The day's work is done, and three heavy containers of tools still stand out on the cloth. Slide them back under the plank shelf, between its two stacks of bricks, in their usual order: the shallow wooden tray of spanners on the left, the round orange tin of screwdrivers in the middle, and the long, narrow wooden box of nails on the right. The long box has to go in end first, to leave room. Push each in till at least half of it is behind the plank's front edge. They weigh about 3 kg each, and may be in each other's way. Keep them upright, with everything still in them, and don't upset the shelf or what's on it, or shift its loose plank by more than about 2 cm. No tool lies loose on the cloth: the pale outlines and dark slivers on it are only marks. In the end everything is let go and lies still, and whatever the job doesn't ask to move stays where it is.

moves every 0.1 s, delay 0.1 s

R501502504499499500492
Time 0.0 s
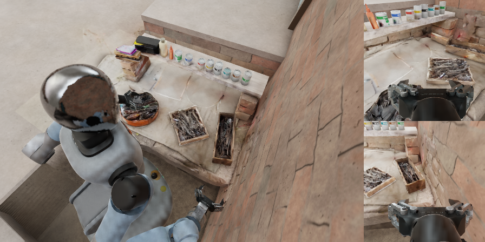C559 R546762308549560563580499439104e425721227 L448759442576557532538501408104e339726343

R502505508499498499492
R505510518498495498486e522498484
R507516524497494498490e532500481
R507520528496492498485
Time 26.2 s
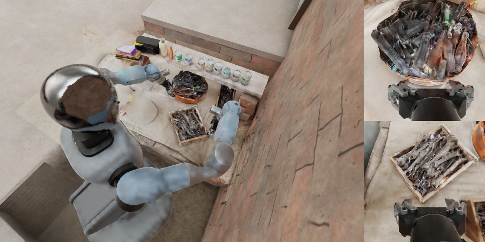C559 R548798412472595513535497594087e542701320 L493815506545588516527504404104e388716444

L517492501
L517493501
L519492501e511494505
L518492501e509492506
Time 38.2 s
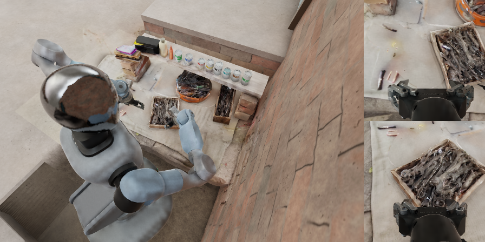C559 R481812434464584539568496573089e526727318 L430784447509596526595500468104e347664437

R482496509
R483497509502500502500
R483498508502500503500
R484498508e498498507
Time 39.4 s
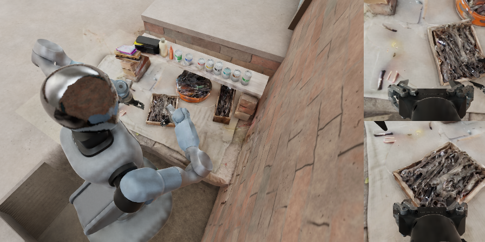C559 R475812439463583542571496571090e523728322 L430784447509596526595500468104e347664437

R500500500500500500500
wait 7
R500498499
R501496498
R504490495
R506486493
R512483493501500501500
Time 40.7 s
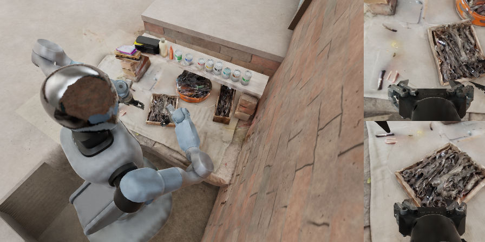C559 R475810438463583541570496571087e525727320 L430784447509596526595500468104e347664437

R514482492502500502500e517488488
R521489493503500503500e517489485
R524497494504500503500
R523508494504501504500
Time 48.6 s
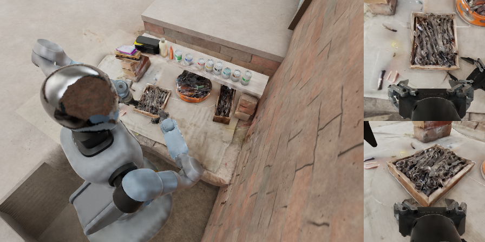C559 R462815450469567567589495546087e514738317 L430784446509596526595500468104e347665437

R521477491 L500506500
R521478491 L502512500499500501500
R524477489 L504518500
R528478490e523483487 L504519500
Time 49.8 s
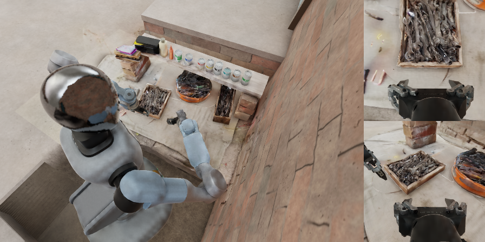C559 R491793436469567567589495546087e536723299 L435804445507597522594501467104e353683441

R525485492e514482489 L499516502499500501500
R517489495 L498511501
R512492495 L499511501
R511492495 L499511500499500500500
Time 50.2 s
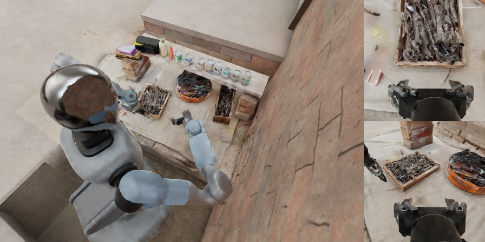C559 R498788433469567567589495546087e540717295 L435809445506598521594501467104e355687441

R512492496 L499511500
R510493498 L498509501
R508494498e506489498 L499508500
R507494498e507488499 L498506501
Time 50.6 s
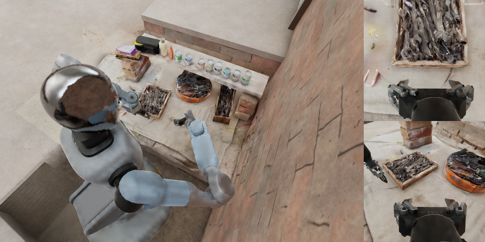C559 R501787431469567567589495546087e541716293 L435813445507598520594500467104e356689442

R509495498 L499506501499500501500
R508496498 L499507500e499508497
R507496498 L499506501
R505496499 L498505501
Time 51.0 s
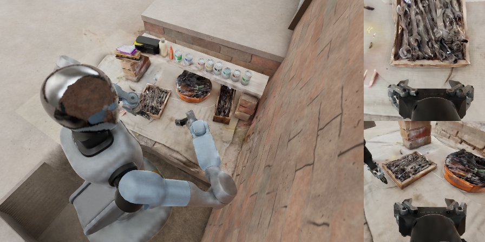C559 R504786430469567567589495546087e543713292 L436815445506598519594501467104e356692441

R503497500 L498503501
R502497500 L500501501
R502497500
R502498501
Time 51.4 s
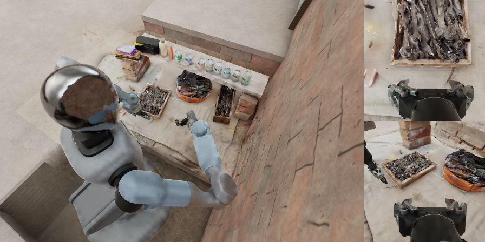C559 R504786429469567567589495546087e544712292 L435816445506598519594501467104e356693441

R501498501
hold
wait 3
L501499503
L503500507
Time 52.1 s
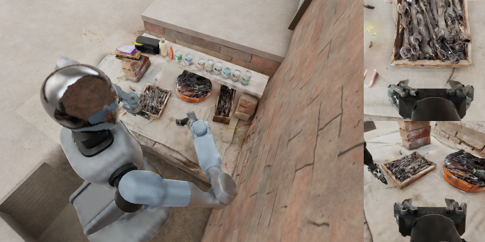C559 R505785430469567568589495546087e544712291 L435816445506598519594501467104e356693441

L506502512
L507503514
L506502515
L505501514
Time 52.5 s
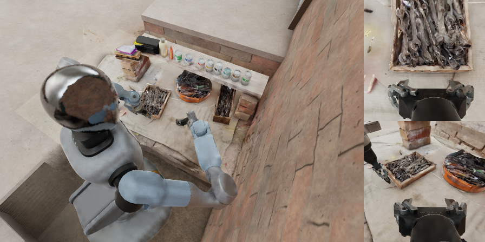C559 R505785430469567568589495546087e544712291 L437817449505598519594501466104e357694441

L505500513
L505499513
L507499513500499500500
L508499513500498500500
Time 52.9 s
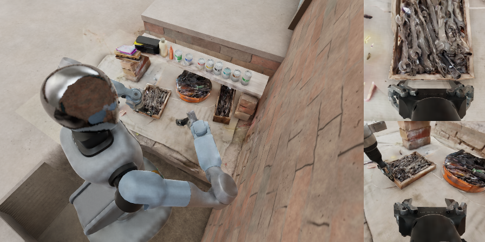C559 R505785430469567568589495546087e544712291 L438818454505598518594501466104e358695441

L512497518501497499500
L515495523502496498500
L517493528503495498500
L515493530504495498500
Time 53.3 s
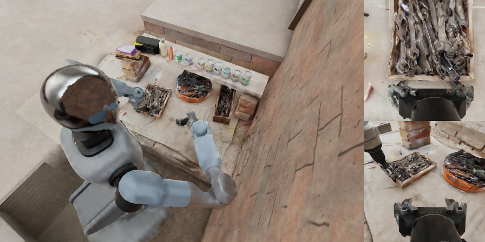C559 R505785430469567568589495546087e544712291 L440819454504599515595501469104e360697442

L513493531504495498500
L511494531504495499500
L510493531504495499500e505509499
L510493532504495499500
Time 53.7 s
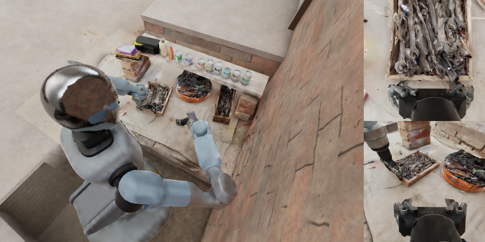C559 R505785430469567568589495546087e544712291 L445819460504599516596501473104e363701442

L508495532503496499500
L507496530503496500500
L507494532504496500500
L507493532504496499500
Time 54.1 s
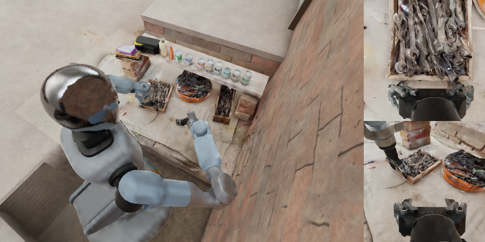C559 R505785430469567568589495546087e544712291 L448819466503599516597501476104e365704442

L506493533504496499500
L506493533504496499500
L505492533504497500500
L504493532503498500500
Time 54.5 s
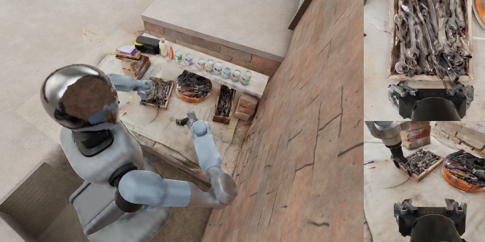C559 R505785430469567568589495546087e544712291 L450819472503598517598501478104e368706442

L504493533503498499500
L504493533504497499500
L504492532504498499500
L503492532504498500500
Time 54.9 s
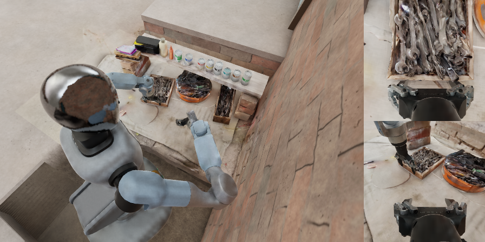C559 R505785430469567568589495546087e544712291 L452819479503598517598501479104e370707443

L503492533504498500500
L503491533504499499500
L501492532503499499500
L501492531503499500500
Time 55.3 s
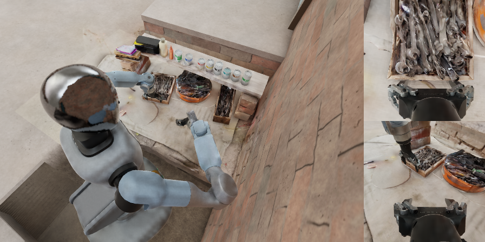C559 R505785430469567568589495546087e544712291 L453818485503598518597501478104e372708443

L501493532504499500500
L501493532504500499500
L501493531503500499500
L501493530503500500500
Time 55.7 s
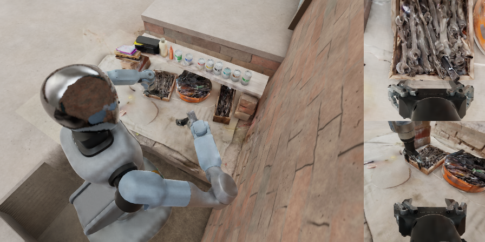C559 R505785430469567568589495546087e544712291 L454818492504598518597501476104e375708444

L501493530503500500500
L500493529503500499500
L500492529503500499500
L500492528503500500500
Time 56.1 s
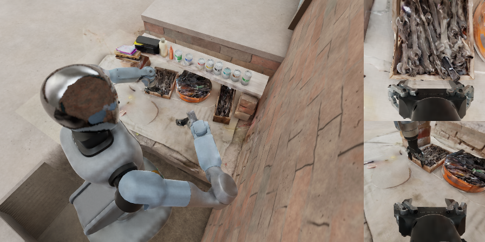C559 R505785430469567568589495546087e544712291 L455818498505598519596500473104e377709445

L501493528503500500500e509491507
L501494527503500500500e509489508
L500494523503500500500
L500494521503499500500
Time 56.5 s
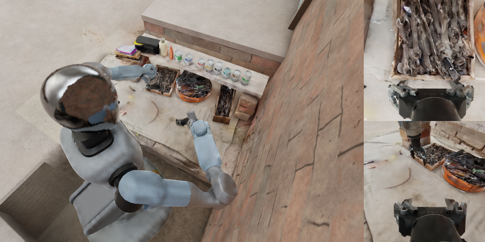C559 R505785430469567568589495546087e544712291 L456818505505598519596501470104e381707447

L500495519503499499500
L500496519503499499500
L500495519e506490506
L500495517e507488507
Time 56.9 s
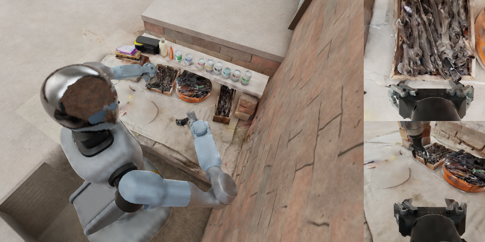C559 R505785430469567568589495546087e544712291 L456818508506598519595500470104e382707447

L499493517503499500500
L499493517
L499493516
L499495514503499499500
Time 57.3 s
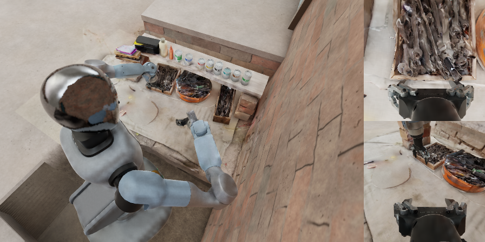C559 R505785430469567568589495546087e544712291 L456819509506598519595501469104e384705449

L499497513
L499498512
L500500500500500500500
L500500500
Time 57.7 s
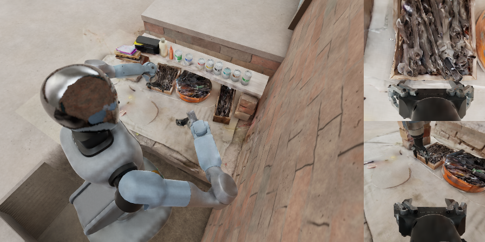C559 R505785430469567568589495546087e544712291 L457819510506598520595500468104e385705449

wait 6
L499497497
L497495493
L494488483
L492482476
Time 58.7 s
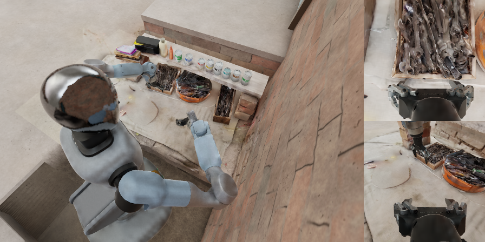C559 R505785430469567568589495546087e544712291 L455817509506598520595500469104e382703449

L491469472
L491459471e470470499
L491453475e471468498
L492451478
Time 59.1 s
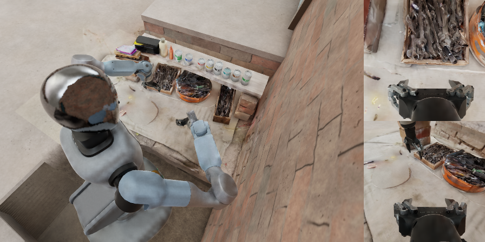C559 R505785430469567568589495546087e544712291 L450804500506598520595501470104e371695448

L493458480
L495464482
L497477486
L499485491
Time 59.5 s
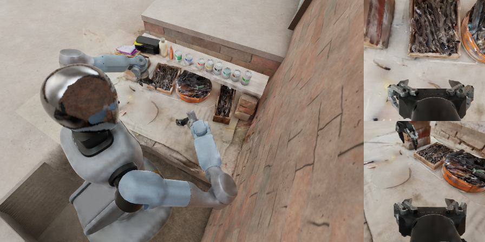C559 R505785430469567568589495546087e544712291 L447789493506598520595501469104e363686446

L500494494
L500497497
hold
hold
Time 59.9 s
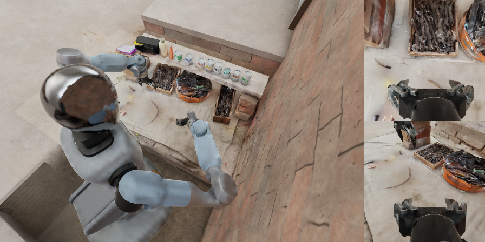C559 R505785430469567568589495546087e544712291 L447787491506598520595500469104e361684446

hold
hold
hold
hold
